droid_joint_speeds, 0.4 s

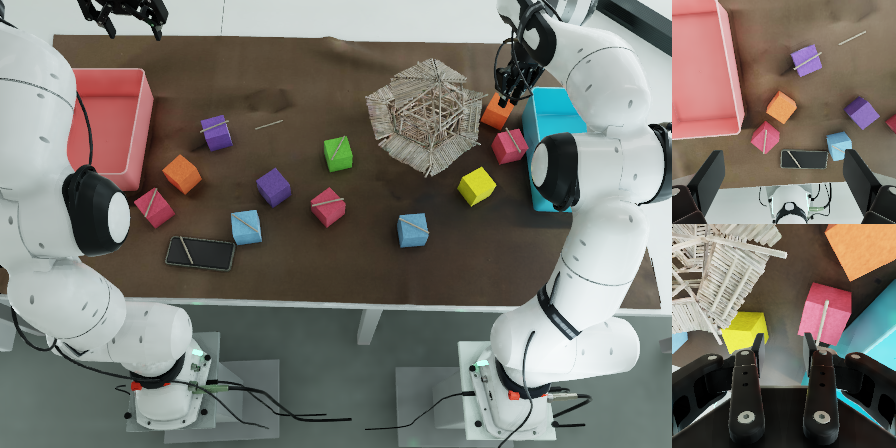R joints -2 28 -1 -77 5 85 -30, 597 -398 183, -39 10 -92, 40 -87 -27, 36. L joints -5 0 2 -81 0 80 4, 538 411 432, -4 -1 -100, -5 -100 2, 88. Camera -175 9 1197, 39 0 -92, 3 -100 1

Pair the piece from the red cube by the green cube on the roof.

[0.15, 0.09, -0.09, -0.18, -0.32, 0.08, 0.28, 0.58, 0.00, 0.00, 0.00, 0.00, 0.00, 0.00, 0.00, 0.00]
